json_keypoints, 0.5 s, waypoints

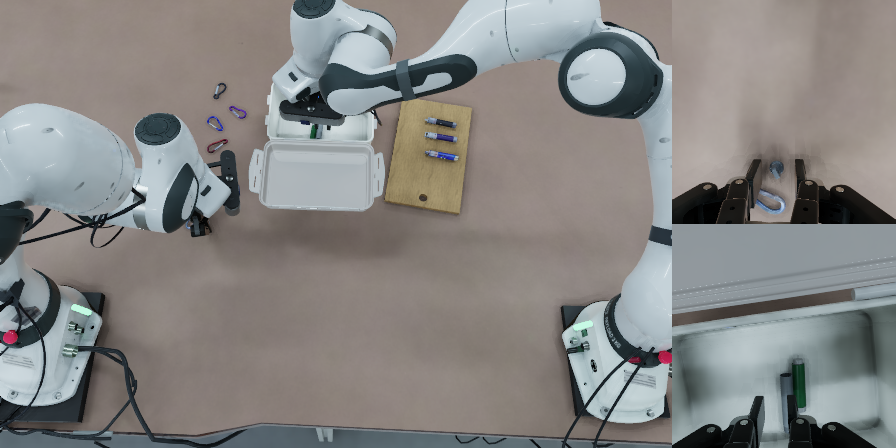R 446 32 52, 1 -2 -100, 13 99 -2, 22. L 221 268 13, 0 0 -100, -98 -18 0, 32. Camera -271 -11 1123, 41 1 -91, 3 -100 1
{"right": {"points": [445.4, 34.2, 172.3, 443.5, 11.1, 52.7, 449.0, 53.0, 52.0]}, "left": {"points": [221.3, 268.8, 133.4, 195.8, 263.6, 13.4, 246.7, 273.1, 13.4]}}

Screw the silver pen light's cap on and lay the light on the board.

{"right": {"points": [450.0, 40.5, 165.1, 447.1, 18.7, 45.2, 451.7, 61.2, 44.9]}, "left": {"points": [222.0, 267.8, 133.7, 196.5, 262.4, 13.8, 247.3, 271.8, 13.7]}}
